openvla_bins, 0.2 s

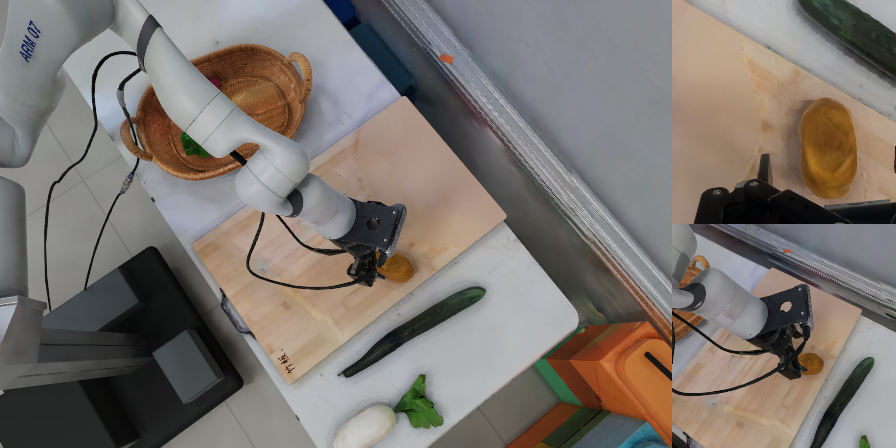R 98 59 1010, 49 34 80, -29 93 -22, 88. Camera 1102, 0 -23 -97

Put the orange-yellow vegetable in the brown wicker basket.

134 134 126 127 132 132 255
